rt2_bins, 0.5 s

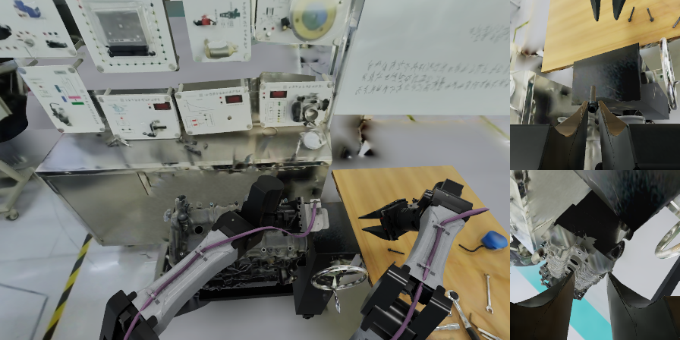R 340 -373 246, 57 33 -76, -72 -26 -65, 31. L 327 -202 307, 20 -92 -34, -86 0 -50, 10. Camera -50 -34 888, 70 -4 -72, -7 -100 -1

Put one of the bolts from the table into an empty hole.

0 118 84 96 75 145 175 161 114 141 116 150 163 190 255
